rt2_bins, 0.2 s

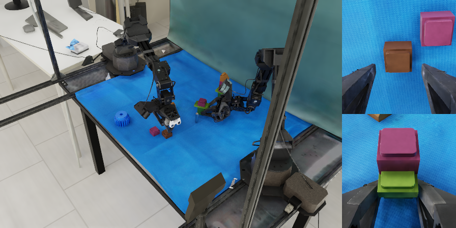R 73 -61 18, -44 79 -42, 87 48 -1, 31. L -149 -67 48, -1 -2 -100, 10 100 -2, 46. Camera -711 -804 891, 48 60 -64, 78 -63 0

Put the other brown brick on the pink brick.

0 128 128 128 128 128 128 201 128 127 124 127 128 130 95
